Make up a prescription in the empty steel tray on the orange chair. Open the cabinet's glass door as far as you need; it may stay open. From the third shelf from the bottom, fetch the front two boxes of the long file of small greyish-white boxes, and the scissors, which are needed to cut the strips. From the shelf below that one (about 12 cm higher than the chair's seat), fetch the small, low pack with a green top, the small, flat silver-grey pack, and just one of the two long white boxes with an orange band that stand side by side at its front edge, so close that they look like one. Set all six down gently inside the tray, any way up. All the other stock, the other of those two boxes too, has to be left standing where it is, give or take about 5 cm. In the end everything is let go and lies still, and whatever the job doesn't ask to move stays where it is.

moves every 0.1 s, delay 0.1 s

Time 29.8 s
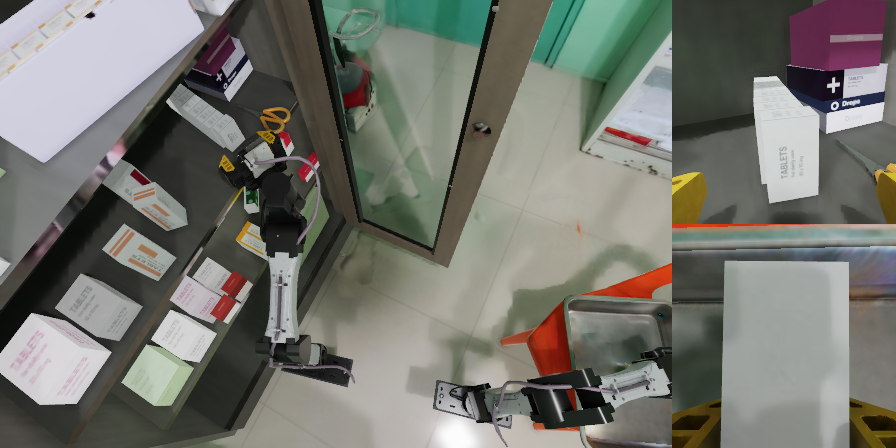C567 R671793252547588495493499400045 L426682371439490578578503562086

R498505498 L497503501
R498505498 L497503501
R498505498 L498502501
R498505498 L499502501
R498505498
R498505498
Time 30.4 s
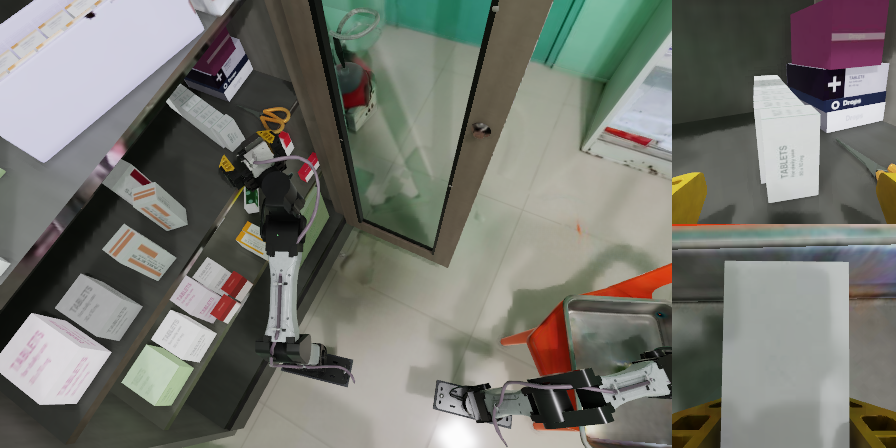C567 R671793252546588495492499400045 L425682372438490578578502562086

R498503500
R498502501
R498502502
R498502502
R498502502
R498502501
R498502501
R499502501
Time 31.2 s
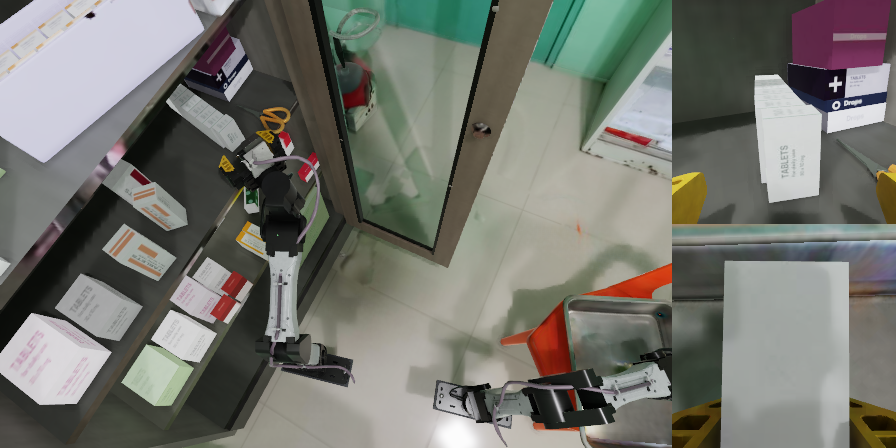C567 R671794251546589496492499400045 L425682371438490578578502562086

R499502501
R499502501
R501509503502498500490 L495503505499496498490
R502517506503497499490 L490506510498492496490
R501532506503497500490 L486507519498489496495
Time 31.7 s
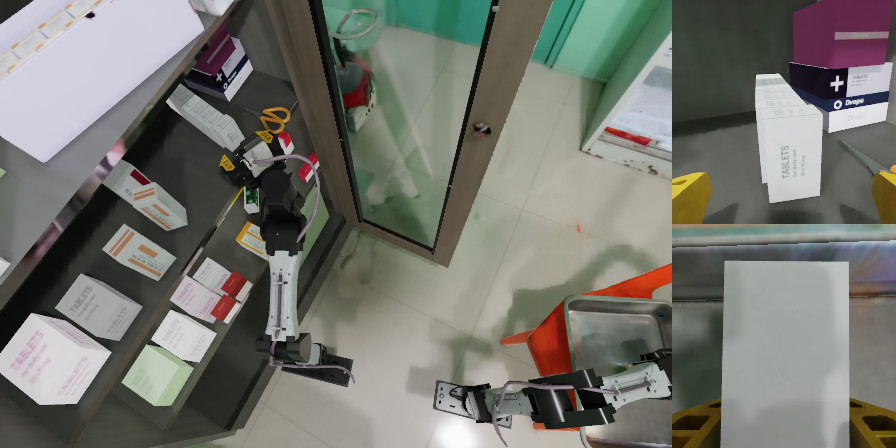C567 R671794252547588497492500400045 L425682372436491577577502564079

R496543504503497502490 L483506524498488496500
R493542502502498503490 L485503525499493498500
R492535501501498504490 L488500524501498499500
R494524500 L488498519
R496519500500499502490 L487497517
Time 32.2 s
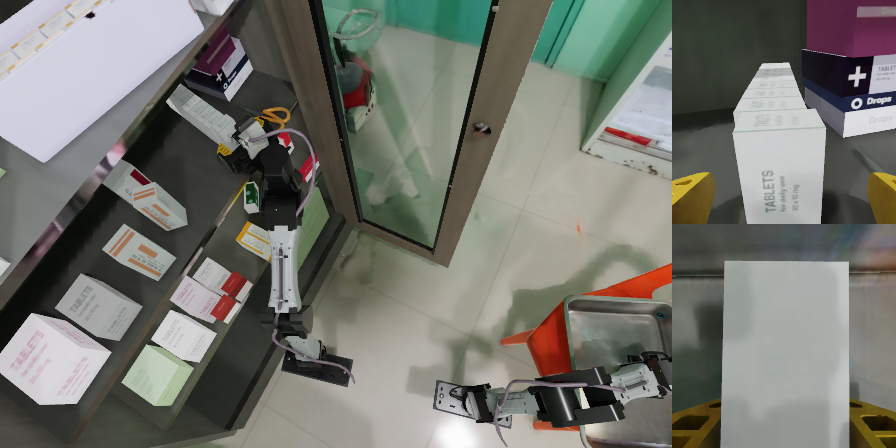C567 R670809253546589499494502400045 L419685383428496569569501572077

R496512500 L488498515
R497507500 L491499514500503500500
R499503500 L497500511500504500500
R499502500 L501500508501504500500
R499502500501499500517 L504500505501504500460
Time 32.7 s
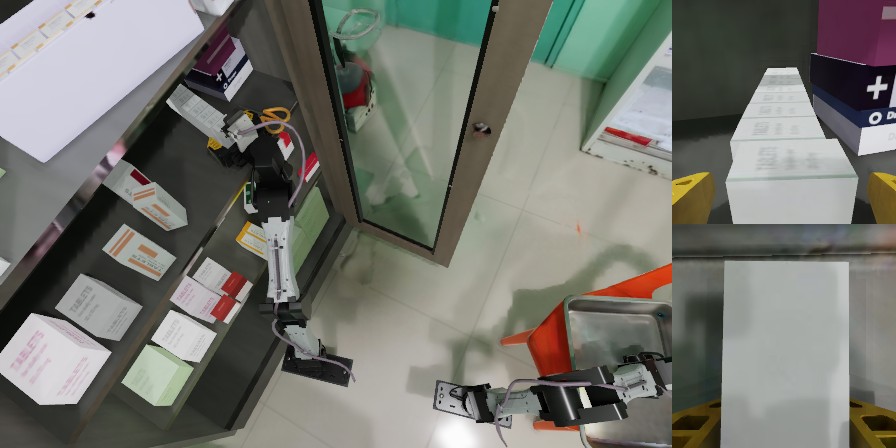C567 R670812253544590499494502400045 L413685387427496568568501573077

R499502501501499500517 L504500505500504500460
R499502501501499500515 L504500504500503500460
R499502501 L504499504500503500460
R499502500 L504499504500503500461
R499502500 L504499504501503500461
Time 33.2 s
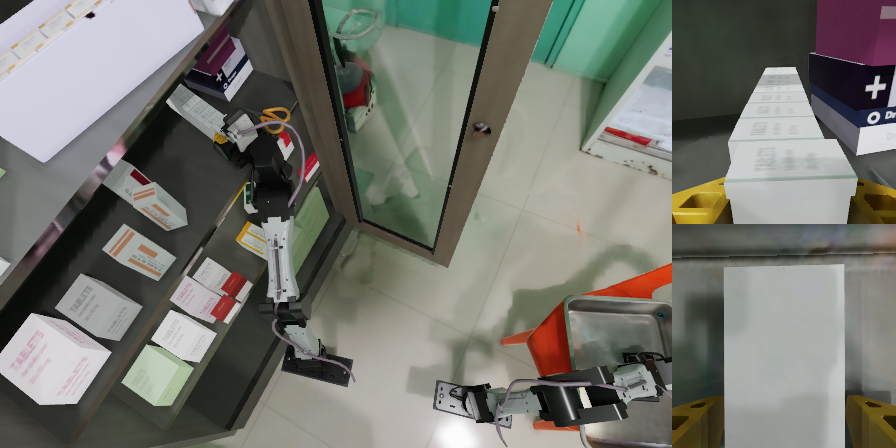C567 R670812253544590500494502400061 L413685387427496568568501573040

R499502500 L504500504501503500461
R499487501 L511497498502502503490
R499472503500500499500 L518494492503500506490
R494454509503500499500 L534497481501506502490
R494436516506500497500 L549494470500513498490
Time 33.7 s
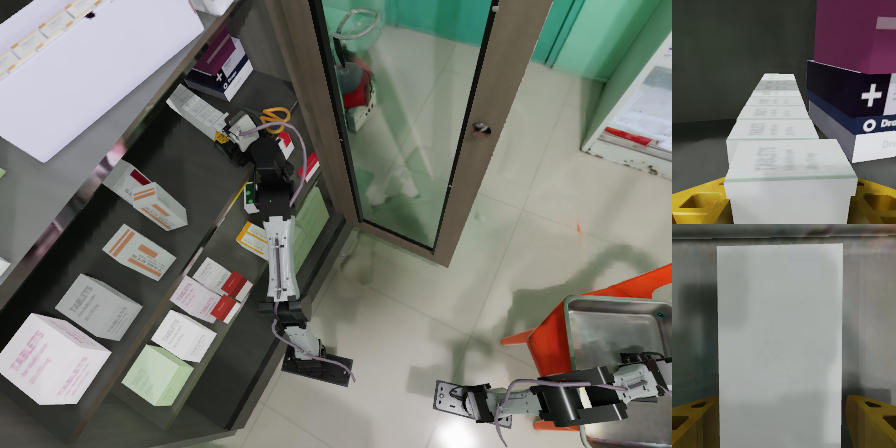C567 R667812252539592499495501400061 L414684387427492568569498573040

R482430530514499497523 L563490468504526491490
R469434545521498498523 L568488472508536485490
R453441555527496501511 L567490474510540480490
R447445559529496504500 L568493474510542477490
R440449558530495506500 L569501476507542475490
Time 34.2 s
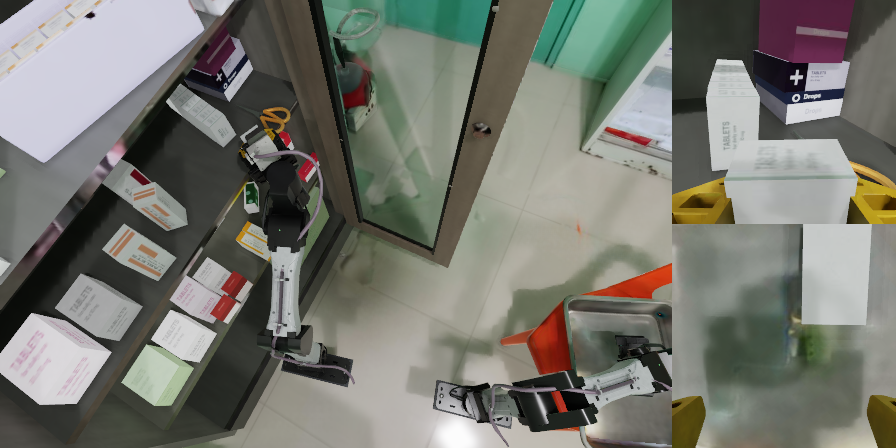C567 R651789265533593518497520402083 L437681374455497589588483544040

R438451557530495508500 L570507477504541475490
R435451554530494509500 L571512477501541474490
R434450553530493510500 L571515476498540473490
R432448550530492511500 L570516474495539472490
R431447548530491512500 L570516472493539472490
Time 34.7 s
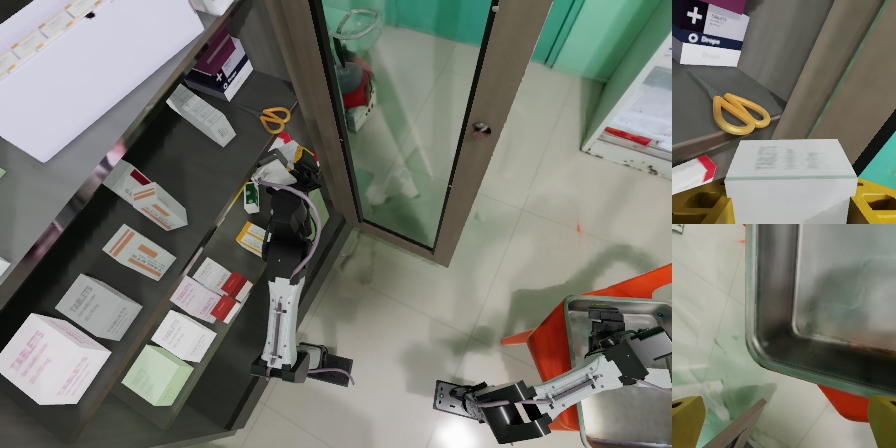C567 R628770284522583551502552415083 L459685365498505600588453504040

R429441544530489513500 L569517470491538472490
R428435542530487513500 L568519469489538473490
R426434536528485514500 L567519467487537473490
R425432532528483515500 L566519465485537474490
R424430526527481515500 L564516462484537474490
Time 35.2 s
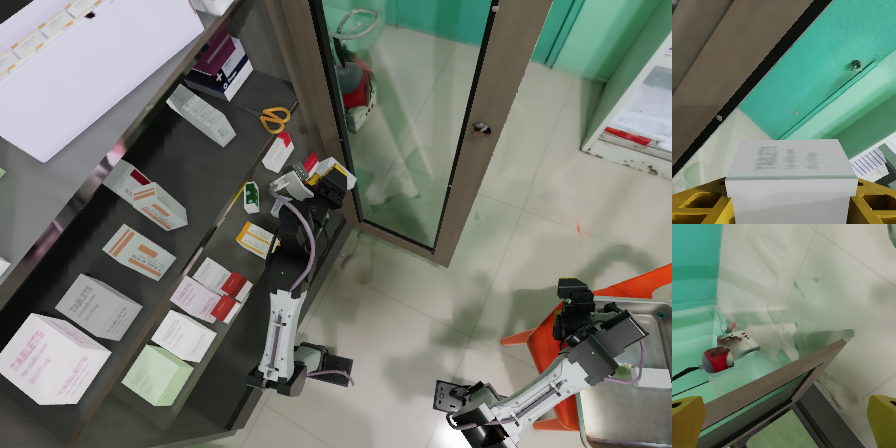C567 R604752298502565576504576435083 L478691357536510593566427482040

R423429522527478515500 L562513460483537475490
R422428515525476516500 L560512458481537476490
R420429508523474517500 L559512456480537478490
R419429500521471518500 L557514455478537480490
R419430493519468518500 L554515454476537481490
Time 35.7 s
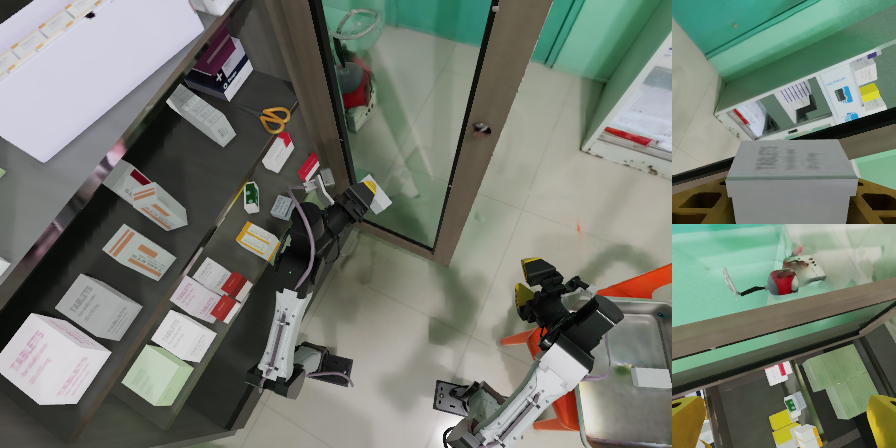C567 R576729307469538587503592461083 L499696347572512568533407481040

R421433488515466518500 L550513454476537483490
R424438485512464518500 L546513454475536485490
R431442481509465515500 L543513455475536488490
R437448479505465514500 L540514455475536490490
R446459485504472510500 L534513459478532493490
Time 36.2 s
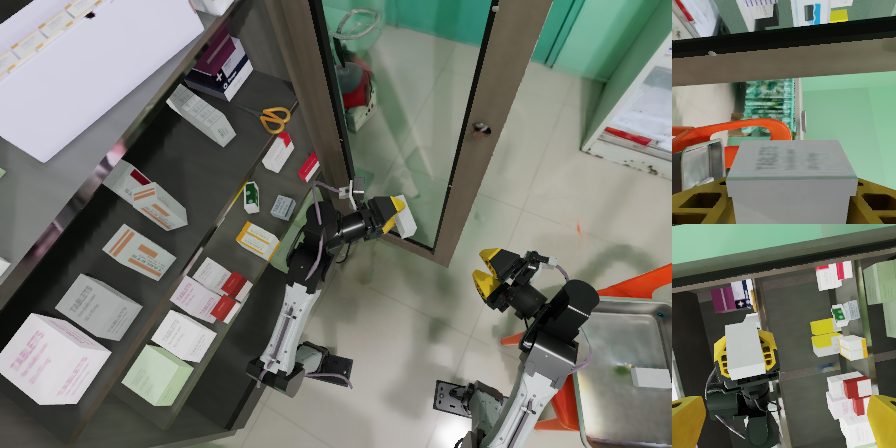C567 R549707306430512570498598481083 L516698333594507532508400499040

R453468490502478507500 L529513462480529496490
R465483495498487505500 L521511471486522498490
R476492499498493503500 L515509479491516499490
R486494499 L509507485495510499490
R493496498 L506506487497508500490
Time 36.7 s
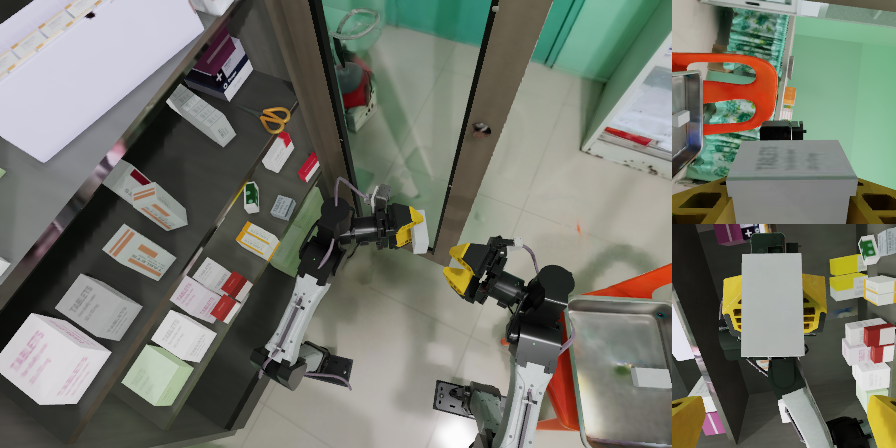C567 R533699305414505551496599484083 L524700325600505507503401516040

R496497498 L505506489498506500490
R497497498 L505507489499506500490
R496497497 L505507490499505500490
R496497497 L505507490499505500490
R496497497 L505507490499505501490
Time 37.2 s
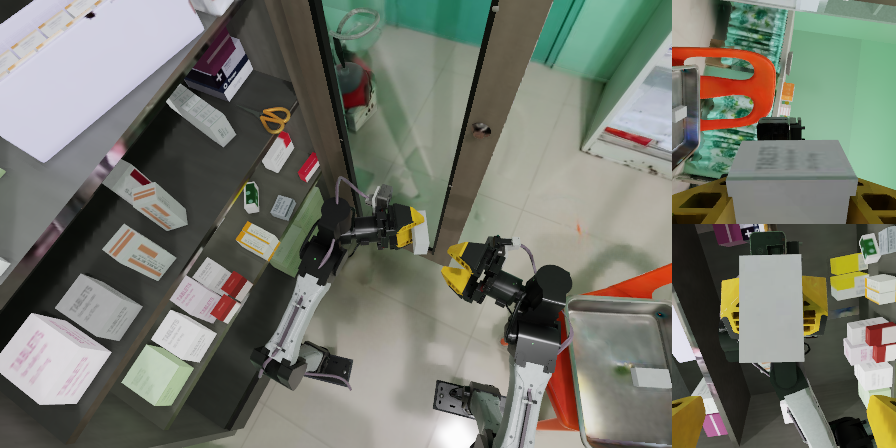C567 R533698305414505551495598483083 L524699325600504506503401517040

R496497497 L505507490499505501490
R496497497 L504506490499505500490
R497497497 L504505490500505500490
R498497497 L504506490500505500490
R499497497 L504506490500505500490
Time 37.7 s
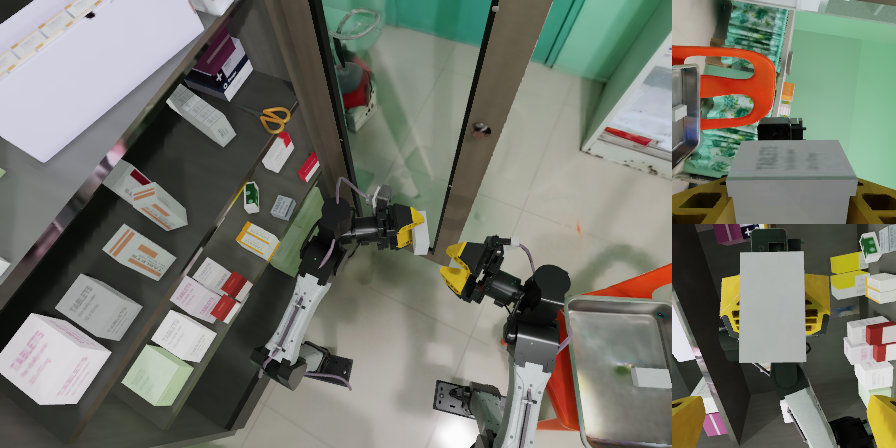C567 R532698305414505551495598482083 L524700325600504506503402517040

R499497497 L504506490499505500490
R499497497 L504506490499505501490
R499497497 L504506490499505501490
R499497497 L504506490500505500490
R499497497 L504504490501505500490
R499498497 L504505490500505500490
R499498498 L504505490500505500490
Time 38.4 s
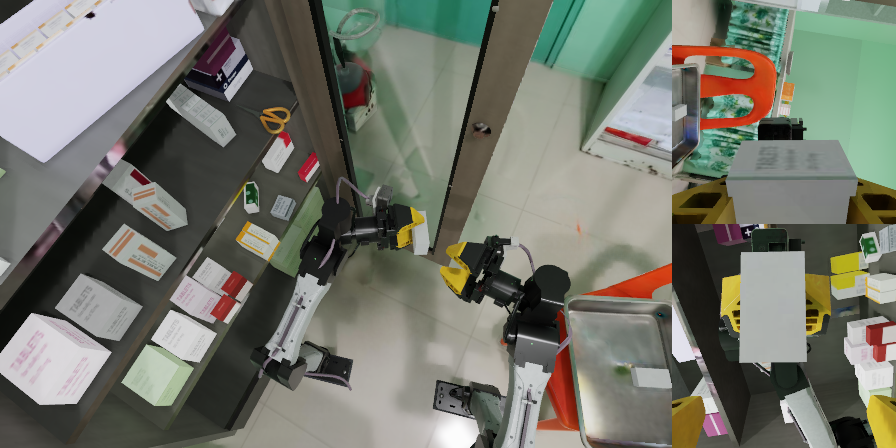C567 R532698305414505551495598483083 L524700325600504506503402518040

R500498498 L504505490500505500490
L504505490500505500490
L504506490500505500490
R495495507502500499500 L502503494500503500490
R489490514503500499500 L499500498500500500490
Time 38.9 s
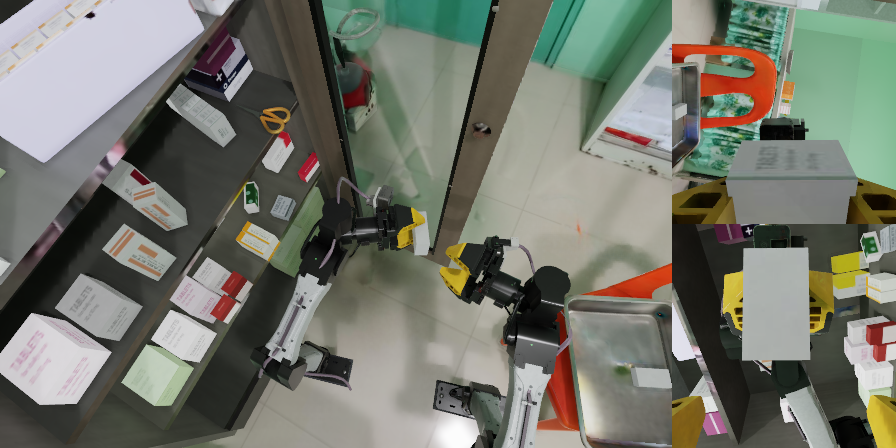C567 R532698305414505550495598483083 L524700324600504505503402518040

R483490522503499499500 L499499498
R480494528500500500500 L500498498
R480498527 L500498497
R480499524499502501500 L500498497
R483499517500501500500 L500498497
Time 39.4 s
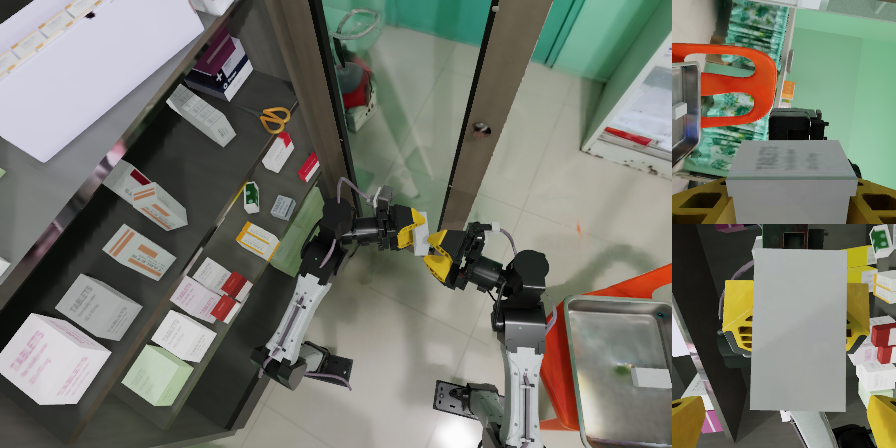C567 R522696312412504546497599486083 L524700324600504505503402518040

R485499513499500500500 L500498497
R492499509 L500499497
R497499507 L500498497
R500499505500502500460 L500499497
R500499504500501500460 L500498497
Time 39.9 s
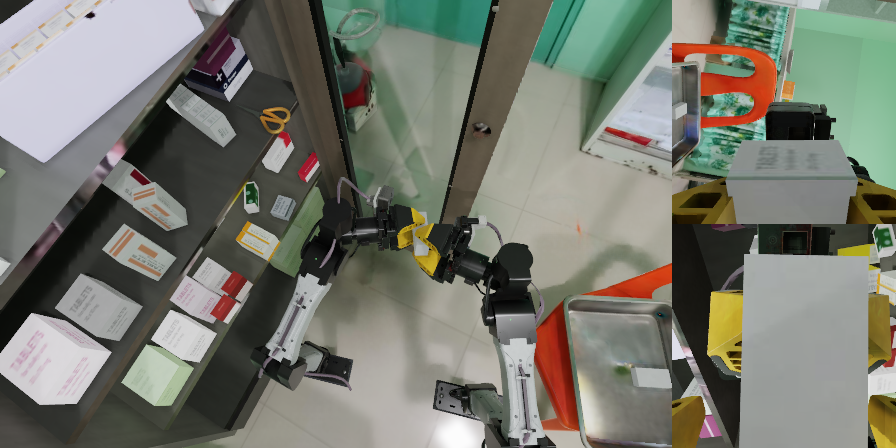C567 R518696314411504546497599485073 L524700324600504505503402518040

R500499504500501500460 L500499498
R500496503502501500460 L500503497
R500496504502501500460 L500503497
R500496504502501500460 L500503497
R501496503502501500460 L500503497
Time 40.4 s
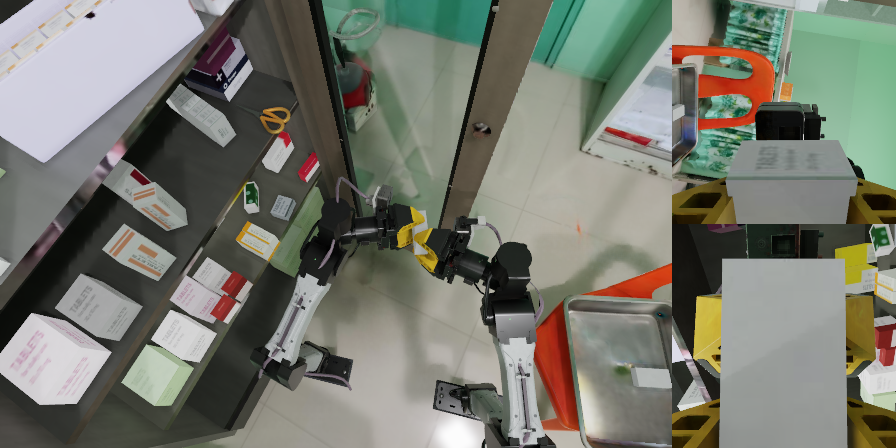C567 R518697314411505546497599483045 L524699325600504506503402518040

R500500504501501500490 L500503497
R500504505499501500490 L500503497
R501504505 L500503498
R500504505 L500503498
R500504505 L500502498
R500504505 L500502498
R500504505 L500502498
R500504505 L500502498
R501504505 L500502498
R501503504 L501502497
R501503504 L501502497
R501503504 L501502497
R501503504 L501502497
R501503504 L501502497
R501503504 L501501497
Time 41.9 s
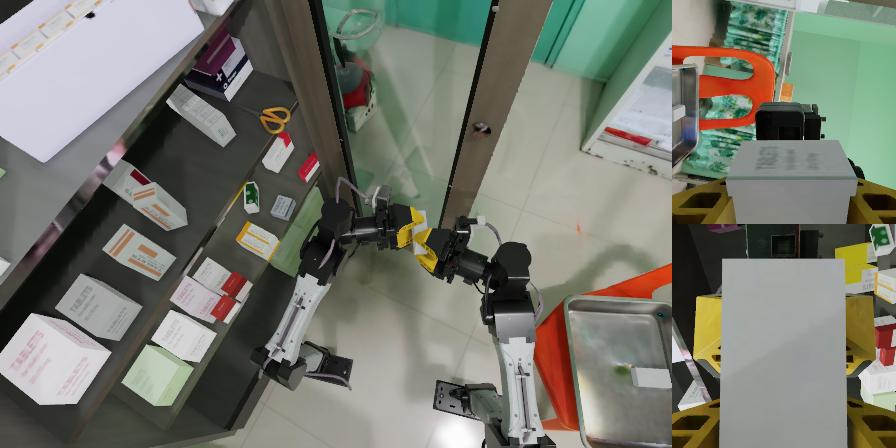C567 R518697314411505546497598483045 L524700325600504506503402518040

R501502504 L501501497
R501502504 L501500498
R501502504 L501500497
R501502504 L501500497
R501502504 L501500497
R501502504 L501500497
R501501503 L501500497
R501501503 L501500497
R501501503 L501500497
R501501503 L501500497
R501501503 L501499497
R501501503 L501499497
R501501503 L501499497
R501501503 L501499497
R501501503 L501499497
R501501502 L501499497
R501501502 L501499497
R501500502 L501499497
R501501502 L501499497
R501500502 L501499497
R501500502 L501499497
R501500502 L500499497
L501499497
R501500501 L501500497501502500528
R501499499501500500490 L501500497500502500528
L492503493499504501523
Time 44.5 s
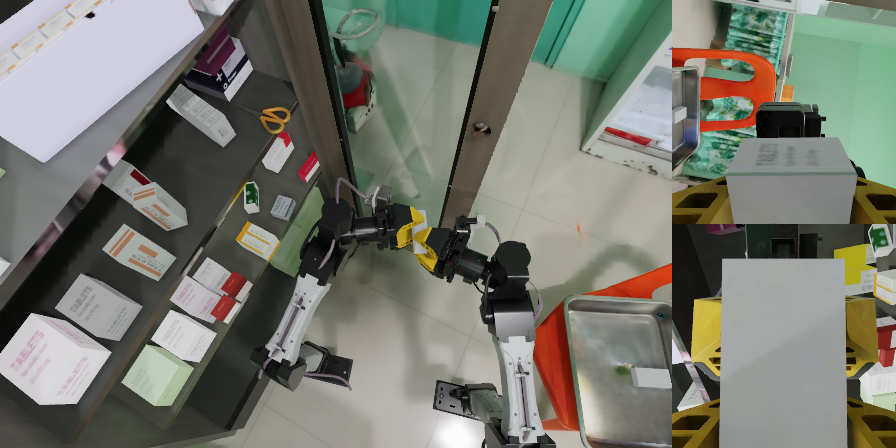C567 R518698316412506547497598483045 L524700324600504505503402517054

R499497491501497500490 L479506498497501501500
R506499483501495500490 L465503506497494501500
R515502478500495499490 L455497514498487501500
R535512481499505496490 L458484530502473500466
R548519484498513493490 L465475543505463500466
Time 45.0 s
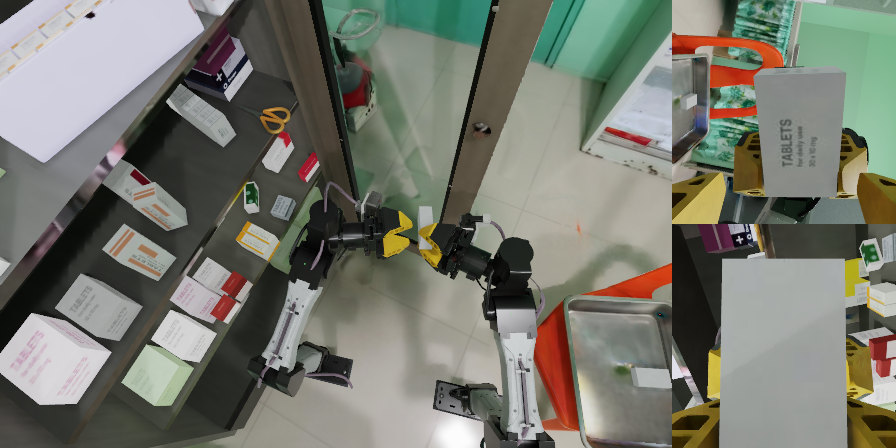C567 R525703319416510553497597477045 L514701322600506506505402517048

R557526486498520489490 L470477551504459501484
R560531490498524485490 L468478556503456501500
R562537492497525483490 L467481556503456501500
R563538493495524482490 L466482555502457501500
R563540492492522482490 L463482554502456500500
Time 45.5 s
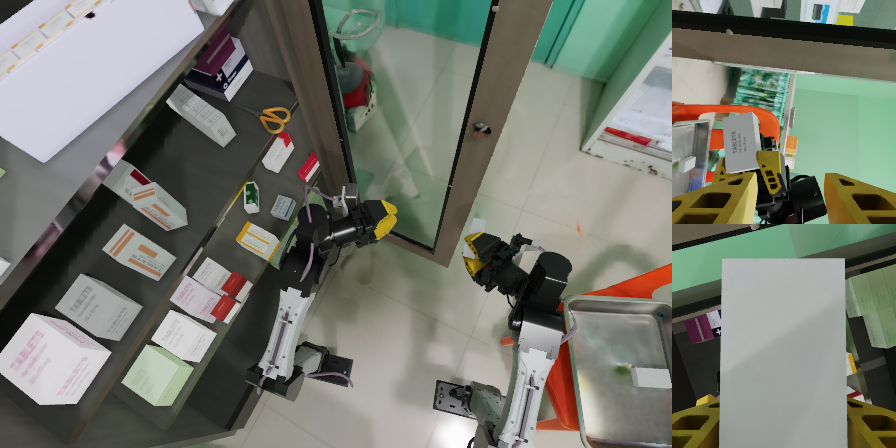C567 R553720319445532577502593463045 L509699335590510541505401514033

R563541491490520482490 L460481554503456500500
R563541489489518482490 L457483554502456500500
R564543487487517482490 L454483553502456500500
R564541483485515483490 L452485552502456500500
R563538480485514483490 L450486550502456500500
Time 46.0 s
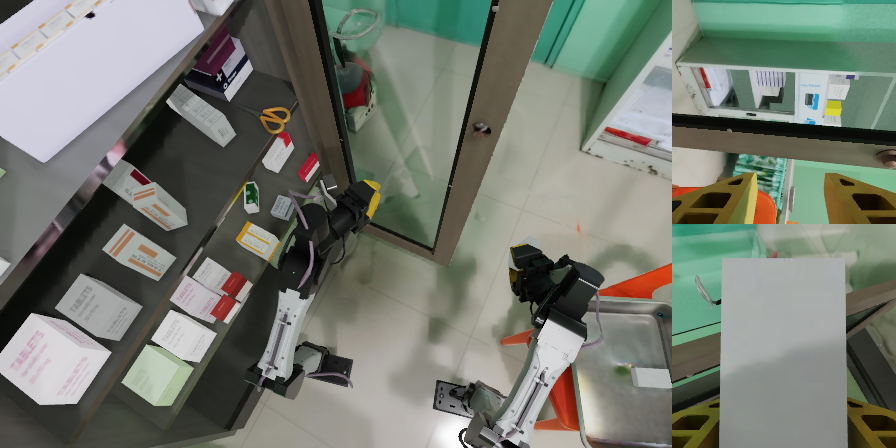C567 R580737317479556580507583445045 L500696347570511571505401511033

R564530478485513483490 L448485547502456499500
R564523477486512482490 L447484544503455499500
R563523474484510484490 L446483541504455498500
R564522473483509484490 L444482538505455498500
R565520471483508484490 L443482535505455498500
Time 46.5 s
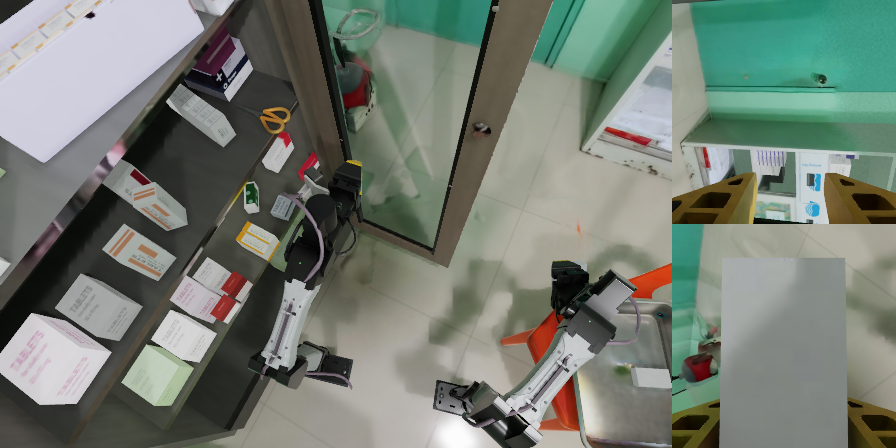C567 R612756308511578561506561421045 L489694362533512594506401511033

R566519471483508484490 L443480531506455497500
R567519468483507485490 L443481527507455497500
R566519467482507486490 L443484524507455497500
R565519464481506488490 L443487520507456497500
R564519463481506488490 L444488517507456497500
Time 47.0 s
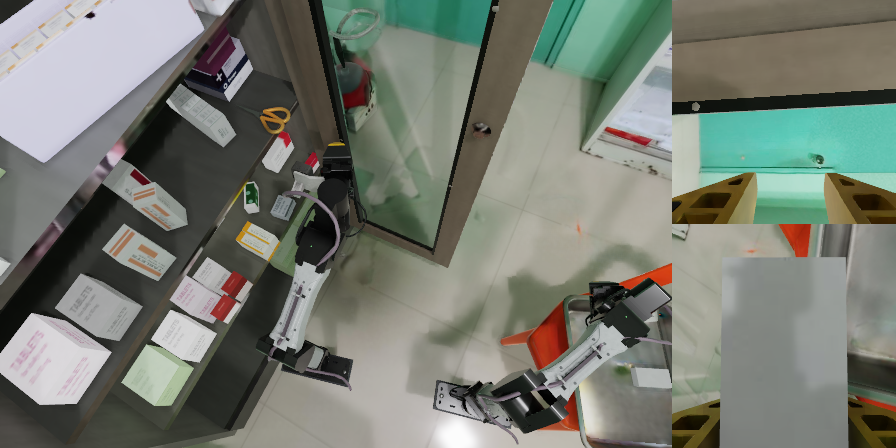C567 R638770296530588536503537407045 L478692372497508600507401508033

R563520463481506489490 L444490513507455496500
R560521463481505490490 L444492510507455496500
R556521465482505492490 L443496506507455495500
R552520467484505493490 L443498503508455495500
R539521475488503495490 L444501505509459495500
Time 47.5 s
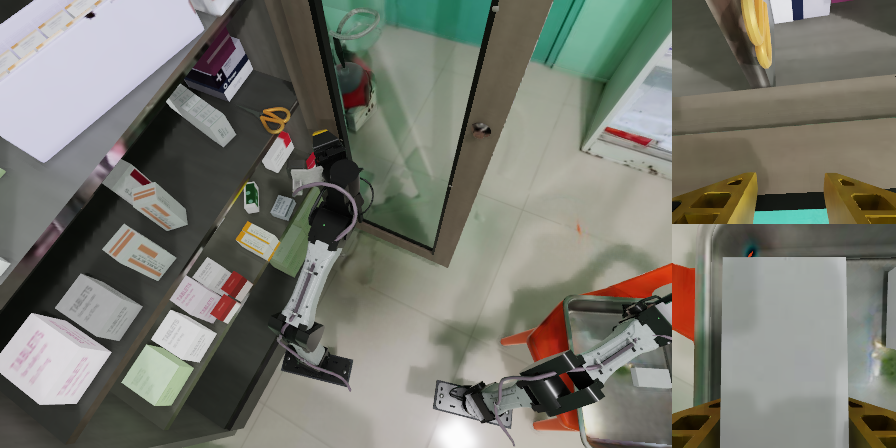C567 R664785281543590506495508400045 L467692380458504591507400507033

R527522482492502496490 L445504508508463495500
R512516492497501499490 L450505508506471495500
R501514497 L458504506506479495500
R495510499502499503490 L467498500507484495500
R494506500503499503490 L472495496507486495500
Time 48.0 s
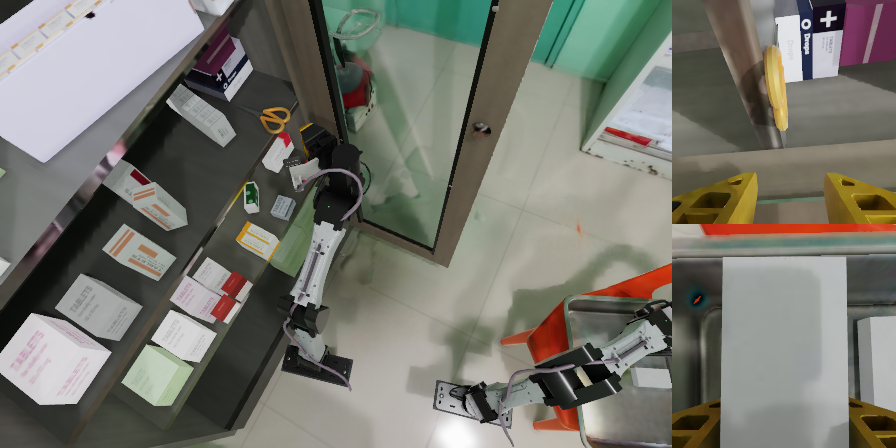C567 R674794276547588493492497400045 L457695386437501578506400507033

R495503501504499503490 L476495495507487495500
R495501501504499503490 L476495496507488495500
R495501501504499503490 L477495496506488495500
R495501501504499503490 L477496496506488495500
R495501501504499503490 L477496496506488495500
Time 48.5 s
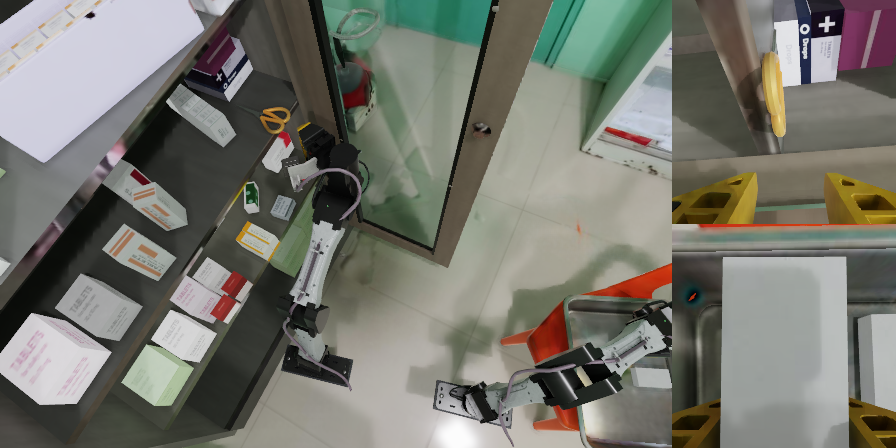C567 R673794276547588493492497400045 L456695386437501577506400506033

R496501501504499503490 L477497496506488495500
R496501502504499503490 L477497496506488495500
R496501502503499502490 L477497496506488495500
R496500502502499502490 L477497496506488495500
R496500502 L477497496506488495500
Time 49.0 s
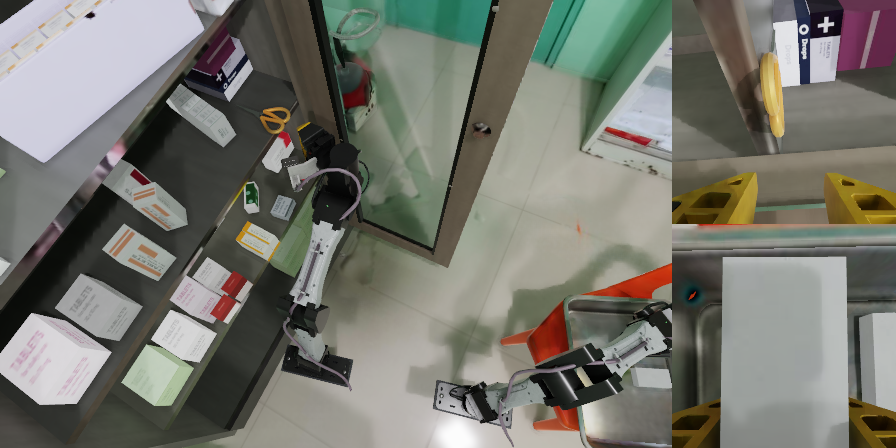C567 R673795275547588494492498400045 L455694386436501577505400506033

R496500502 L480498496505489496500
R496500502 L487500496504492497500
R497500502 L493500497503495498500
R497500502 L496500497502496498500
R496500502 L496500498501497499500
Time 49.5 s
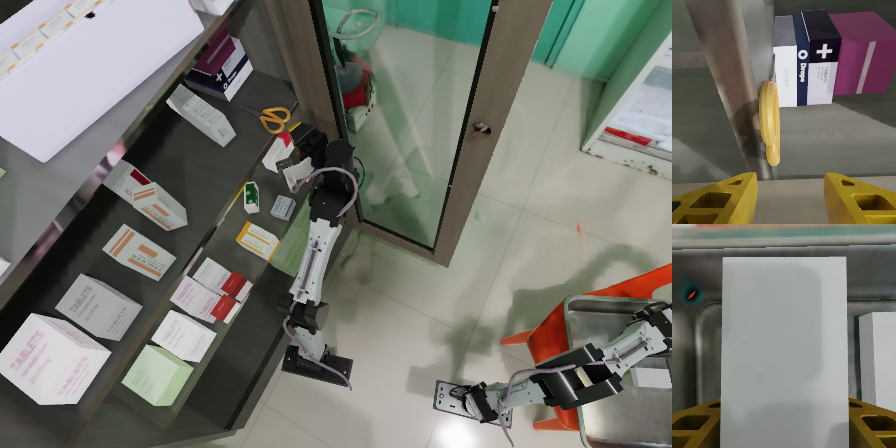C567 R673795275546588494492498400045 L451694386431500572502400502033

R496500502 L496500498501497499500
R496500502 L497500499501497499500
R496500502 L497500498501497499500
R497500502 L497500498501497499500
R497500502 L497500498
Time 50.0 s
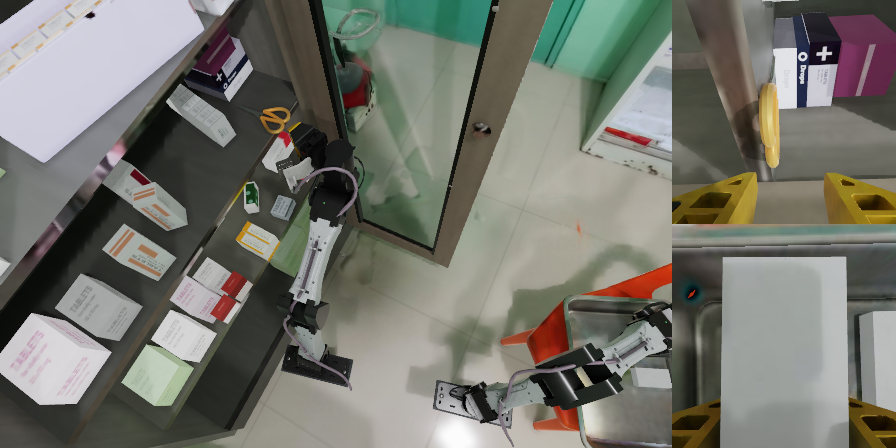C567 R673795276546589495492498400045 L451694386430500572502400502033

R498499501 L497500498
R498499501 L497500499
R498499501 L497501499
R498499501 L497501499
R498499500 L497501499
L497501498
L497501499
R499498500 L497501499
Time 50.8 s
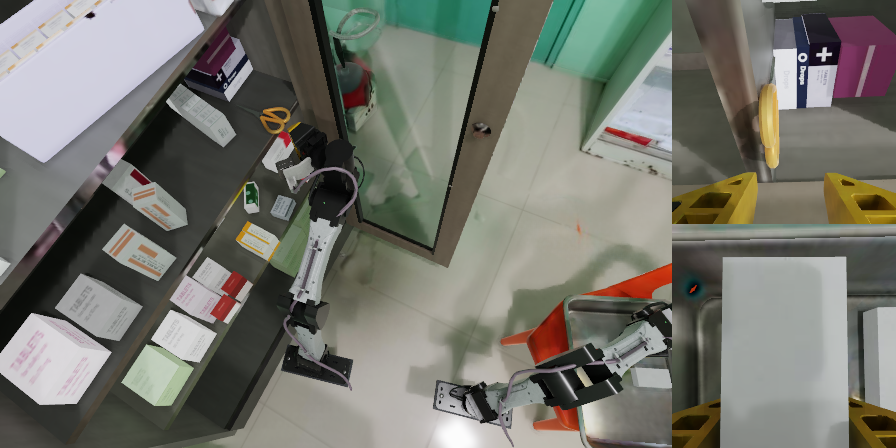C567 R672795276545589496493499400045 L451694386430500571502400502033

R499498500 L497501499
R502506502502500499490 L495507507501499501500
R504514504503500498490 L493514515501500502500
R503526505504499499490 L488522519498500503500
R500536505504499501490 L485525520495500504500
R497538502502499503490 L486513516497500503500
R496536501500499504490 L488504514499501502500
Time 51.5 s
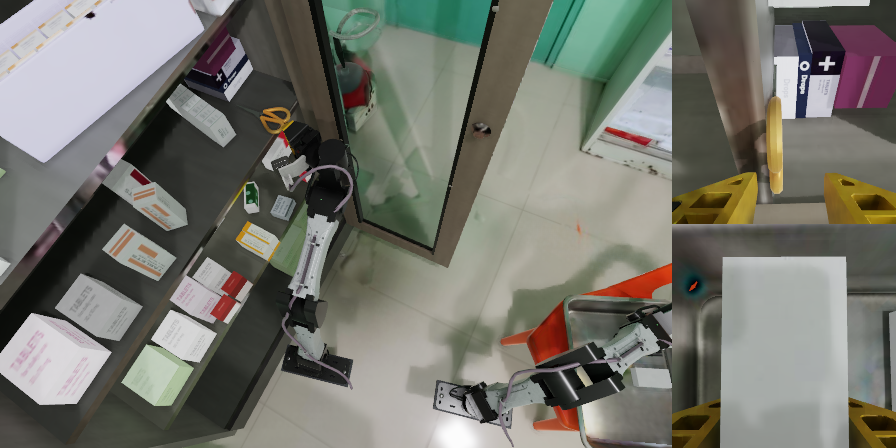C567 R673803277547588500494503400045 L446696390428497570501400497033

R497528499 L490503513498501501500
R498521499 L491501512
R499514499 L494500507
R500510500 L498500504
R502506500500500501517 L500500503500501500468
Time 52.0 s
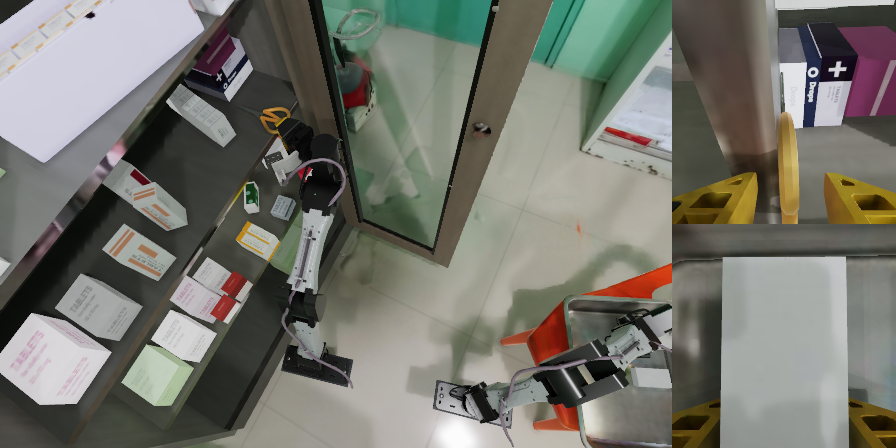C567 R671811277545590500494503400045 L442698393428498569502400499033

R502506500500500501517 L500500502500500500468
R503505500499500501515 L500500502500500500491
R503505499 L500500501500500500493
R502492499498501500500 L502495498499499501493
R501479500 L504490495499499501493
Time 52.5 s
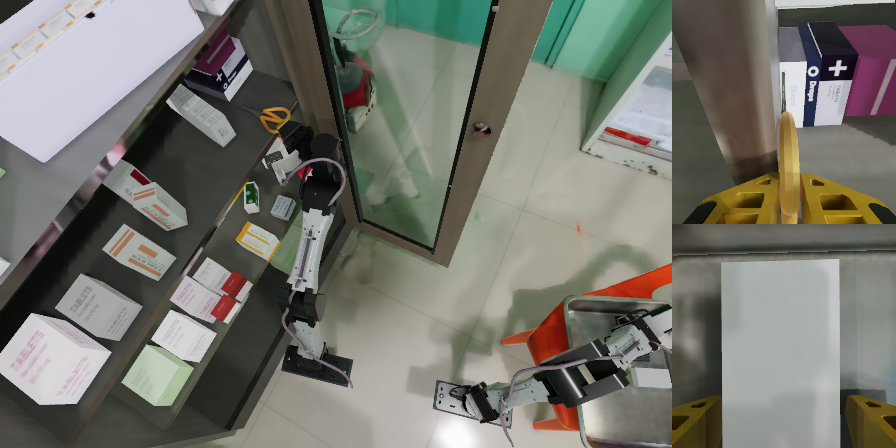C567 R670812276542591499494502400061 L442697394428498569503400500008

R503464500498501498500 L507487493
R505451502499501495500 L509485491
R511449504501501491500 L507489492
R515451504502501489500 L507494495
R514464503501501490500 L505498497
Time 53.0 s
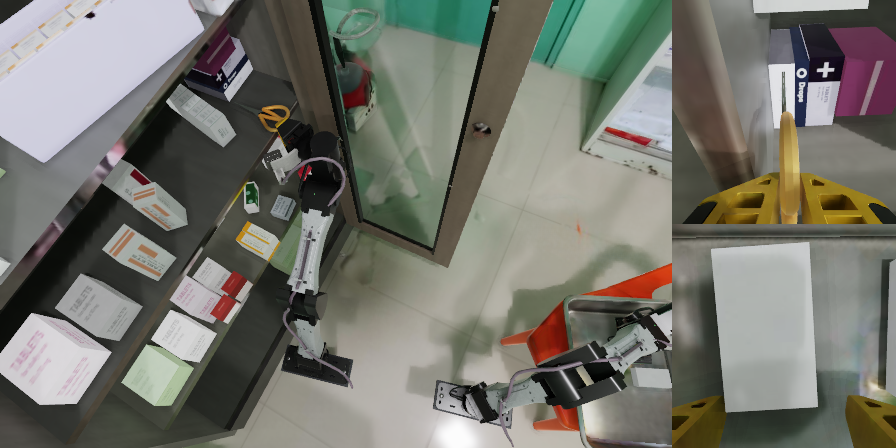C567 R668804275539592496494499400061 L443694392428498569503400500008

R511474503501501493500 L504498498
R509479503501501494500 L505498498
R509479504501501494500 L505498498
R509479504501501493500 L505498497
R509479504501501493500 L505498497
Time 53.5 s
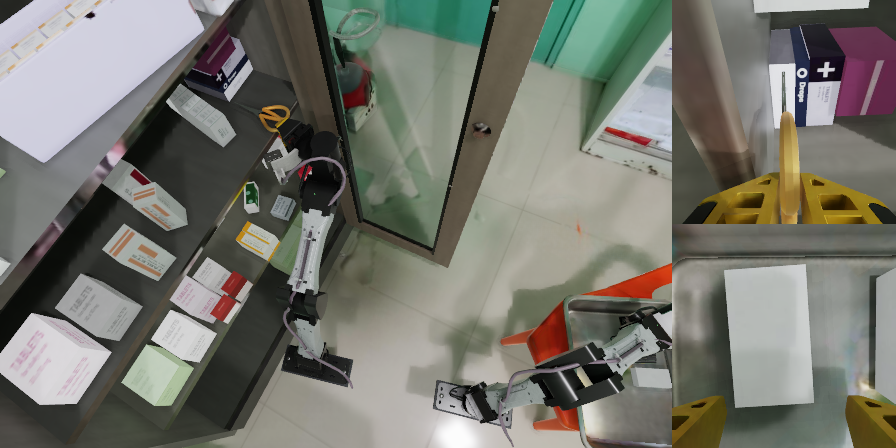C567 R668803275540592496493498400061 L443694392428498569503400500008

R509479504501501494500 L505497497
R509479504501501494500 L505497497
R510479504501501494500 L505497497
R510479504501501493500 L504498497
R510480504501501493500 L505498497
R509480503501501494500 L504498498
R509481503501501494500 L503498498
R509481504501501494500 L502498498
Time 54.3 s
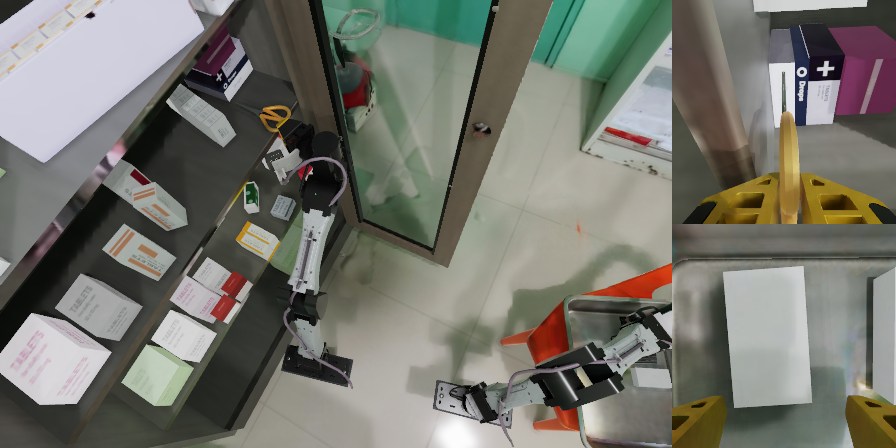C567 R668803275540592495493498400061 L443694392427498569503400500008

R509481504501501494500 L502498498
R509481504501501494500 L503498498
R509480504501501494500 L502498498
R509480504501501494500 L502498498
R508483503501501494500 L503498498
R506485503501501495500 L503498498
R505485503501501495500 L502498498
R505485503502500495500 L503498498
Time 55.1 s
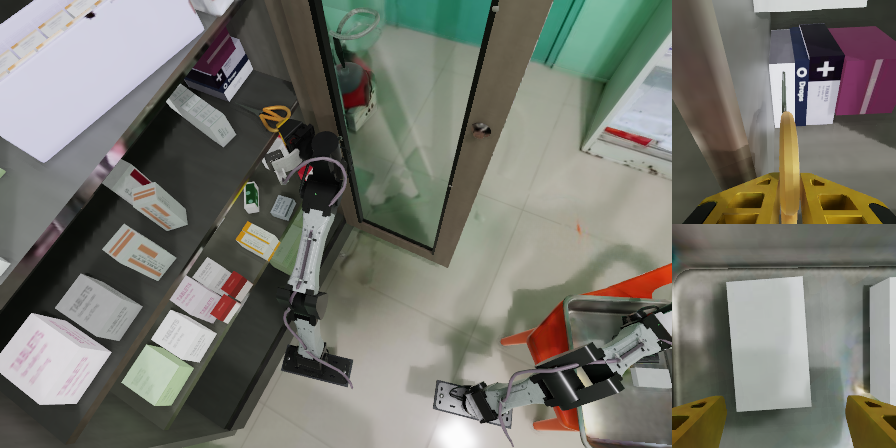C567 R669802275541591495493498400061 L443694392427498569503400500008

R505486504502500496500 L503498498
R505486504502500496500 L502498498
R505487504501500496500 L502498498
R505487504501500496500 L503498498
R505487503501500496500 L503498498
R505487503502500496500 L503498498
R505487504502500496500 L502498498
R505487504501500496500 L503498498
R505487504501500496500 L502498499
R505487503502500496500 L502498499
R505487503502500496500 L501498499
R505487504501500496500 L501499499
